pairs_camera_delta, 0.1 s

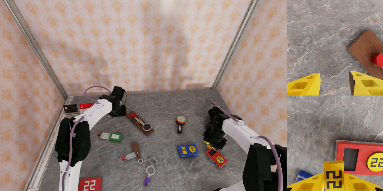R 359 260 754, 14 65 75, 63 53 -57, 22. L -147 114 895, 4 35 94, 100 -7 -2, 33. Camera 800, -1 -69 -72

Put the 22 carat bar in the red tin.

R: position x=+8 y=+8 z=-9 rotation rx=+3.0 ry=+2.6 rz=+2.2 grip=-6 | L: grip=-1
